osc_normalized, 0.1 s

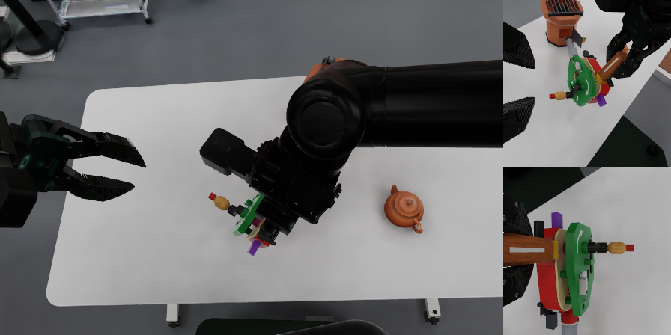R 348 13 212, 9 11 -99, 86 -51 2, 32. L 383 230 343, 15 -55 -82, -64 58 -51, 38. Camera 155 -3 854, 42 9 -90, 3 -100 -9

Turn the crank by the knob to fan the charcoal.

[0.000, 0.000, 0.000, 0.000, 0.000, 0.000, 1.00, 0.009, 0.032, 0.045, 0.000, 0.000, 0.000, 0.20]
